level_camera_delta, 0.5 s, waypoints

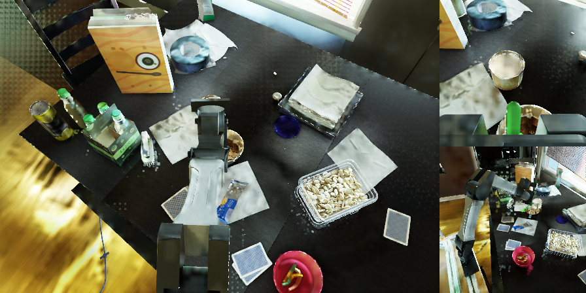R -25 697 418, 1 61 79, 100 -2 1, 15. Camera 805, -1 87 49, 100 1 0

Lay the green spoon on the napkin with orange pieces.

R393531594492496503496
